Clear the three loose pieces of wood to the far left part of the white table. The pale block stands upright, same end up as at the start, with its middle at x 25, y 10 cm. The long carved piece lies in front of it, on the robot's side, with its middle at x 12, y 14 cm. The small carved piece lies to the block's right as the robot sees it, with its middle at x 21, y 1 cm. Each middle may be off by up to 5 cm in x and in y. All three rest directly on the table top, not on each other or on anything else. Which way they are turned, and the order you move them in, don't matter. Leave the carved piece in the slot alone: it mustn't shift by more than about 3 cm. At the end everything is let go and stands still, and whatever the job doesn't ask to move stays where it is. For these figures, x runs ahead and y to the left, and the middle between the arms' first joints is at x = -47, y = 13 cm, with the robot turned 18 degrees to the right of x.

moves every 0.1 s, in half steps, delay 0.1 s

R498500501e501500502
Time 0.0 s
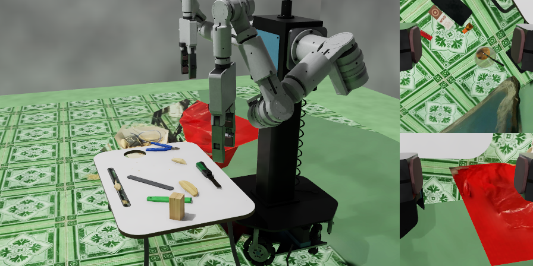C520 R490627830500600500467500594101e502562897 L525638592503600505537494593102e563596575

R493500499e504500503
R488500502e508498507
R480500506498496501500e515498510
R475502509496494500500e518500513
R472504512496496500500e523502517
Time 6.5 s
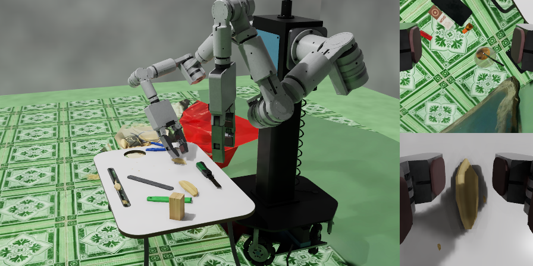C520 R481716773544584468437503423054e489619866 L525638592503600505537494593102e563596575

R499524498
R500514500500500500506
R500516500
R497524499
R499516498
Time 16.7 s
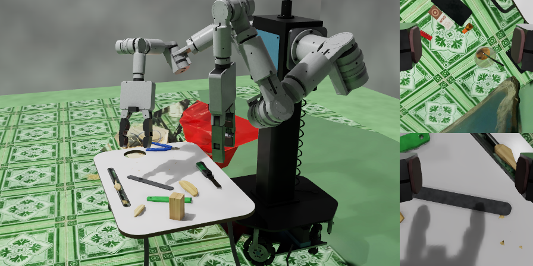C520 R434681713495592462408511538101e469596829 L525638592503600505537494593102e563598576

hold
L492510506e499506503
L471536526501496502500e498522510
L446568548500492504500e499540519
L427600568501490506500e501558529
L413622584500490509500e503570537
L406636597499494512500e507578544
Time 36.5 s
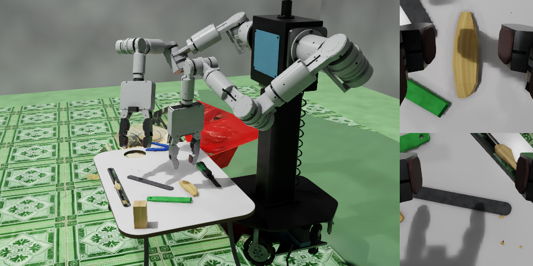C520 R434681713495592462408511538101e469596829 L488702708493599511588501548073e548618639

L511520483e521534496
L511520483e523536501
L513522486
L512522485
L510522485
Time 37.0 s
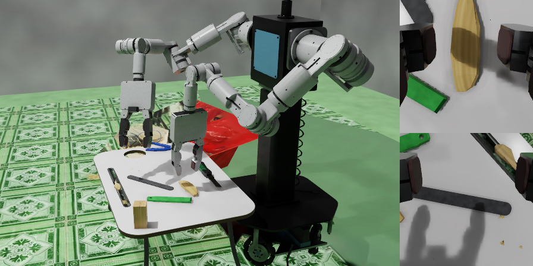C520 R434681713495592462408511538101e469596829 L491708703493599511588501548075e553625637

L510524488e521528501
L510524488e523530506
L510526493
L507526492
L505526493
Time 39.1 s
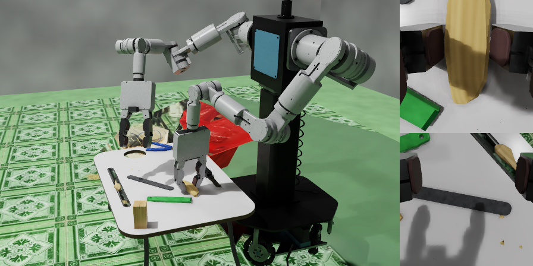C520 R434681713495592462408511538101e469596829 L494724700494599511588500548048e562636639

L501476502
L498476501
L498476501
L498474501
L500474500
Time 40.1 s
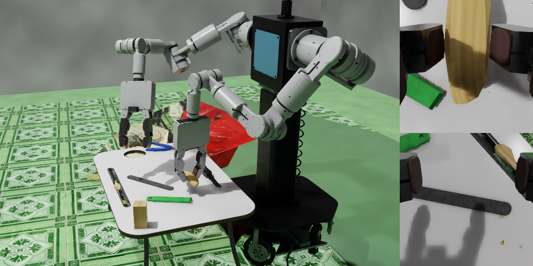C520 R434681713495592462408511538101e469596829 L494713700493599511588501548048e560634638

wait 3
L489502470500490500500e503504485
L463510386501460497500e512512449
L439514293501430497500e521518415
L437508237500416500500e529518399
L456498248498422501500e530512407
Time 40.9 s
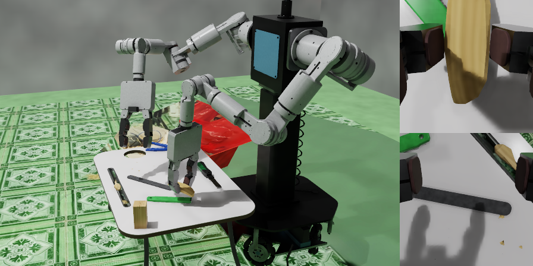C520 R434681713495592462408511538101e469596829 L483715662490599509558499582048e563636627

L480494328498448501500e520504440
L494496429498480501500e509502475
L498500488
hold
hold
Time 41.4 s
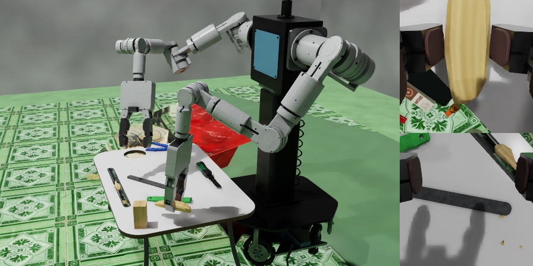C520 R434681713495592462408511538101e469596829 L480714639488599504537501593048e566637617

hold
L500510500
L500520500
L502522499
L502524499
L502524499e507502483
L502522499e508502480
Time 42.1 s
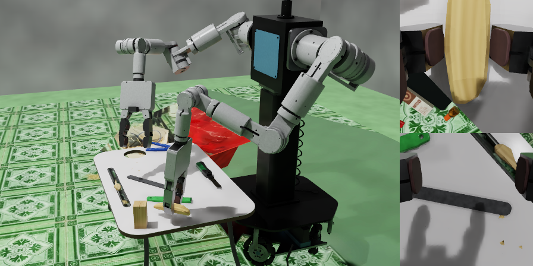C520 R434681713495592462408511538101e469596829 L479719640487599505537500593048e567638616

L500522496
L502524499
L503518501
L500514500
L500506500500500500527
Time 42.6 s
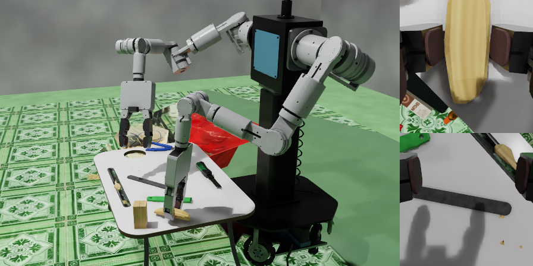C520 R434681713495592462408511538101e469596829 L479724640487599505537500593048e569639614

L502500499500500500527
L500498500500500500507e500496487
L500496500e499494485
L498484496
L499474498
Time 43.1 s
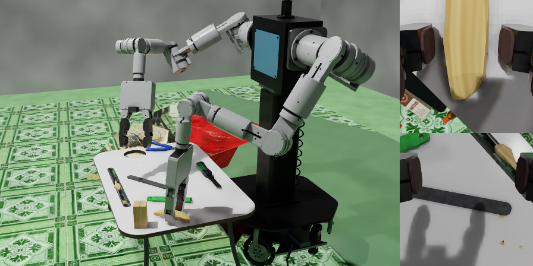C520 R434681713495592462408511538101e469596829 L480723640488599505537500593074e568638613

L499472498500500500527
L498474501500500500527
L498474501501500502508
L500472500
L499472498
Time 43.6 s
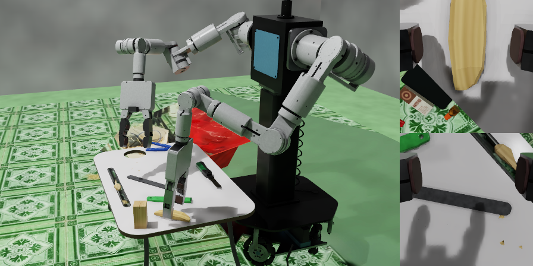C520 R434681713495592462408511538101e469596829 L480716640487599505537500593101e567636612

L498472501
L498484501
L497496499e495492491
Le498494492
hold
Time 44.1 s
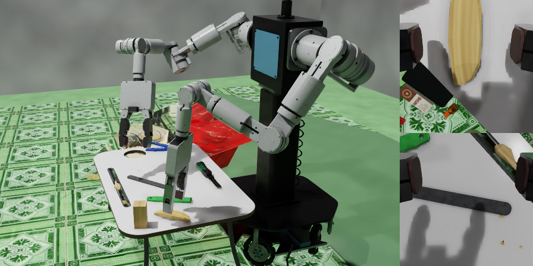C520 R434681713495592462408511538101e469596829 L480712640488599505537500593101e565634611

hold
hold
L508476485497500499500e494488485
L527420448492500497500e486462447
L553362402487502498500e481430408
L574336371480504497500e487410389
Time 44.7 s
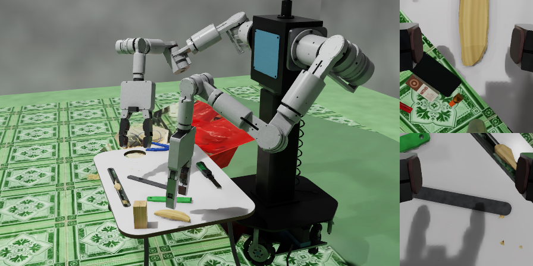C520 R434681713495592462408511538101e469596829 L487697629490599500538503592101e564628602

L578352373476504497500e494410402
L555402410481502499500e500438435
L521460462492502502500e502476474
L503492492
hold
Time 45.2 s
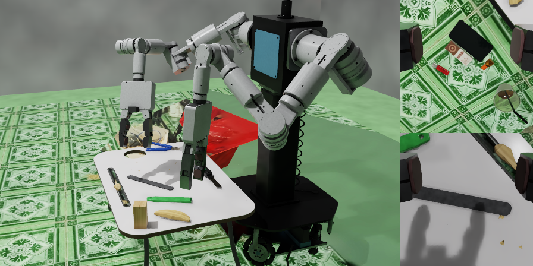C520 R434681713495592462408511538101e469596829 L499674611491599488540515591102e562614586

hold
hold
hold
hold
hold
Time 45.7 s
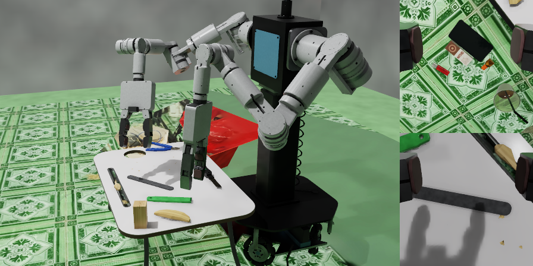C520 R434681713495592462408511538101e469596829 L499674611491599488540515591102e562614586

hold
hold
hold
hold
hold
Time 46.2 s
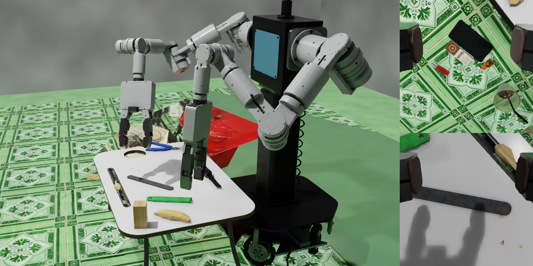C520 R434681713495592462408511538101e469596829 L499674611491599488540515591102e563614586

hold
hold
hold
hold
hold
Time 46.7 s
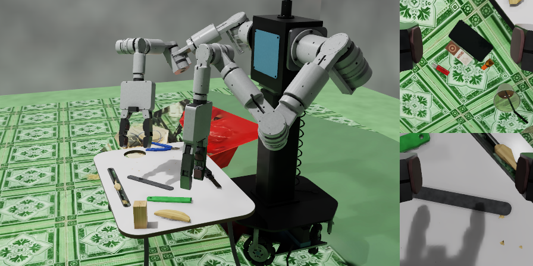C520 R434681713495592462408511538101e469596829 L499674611491599488540515591102e563614586

done
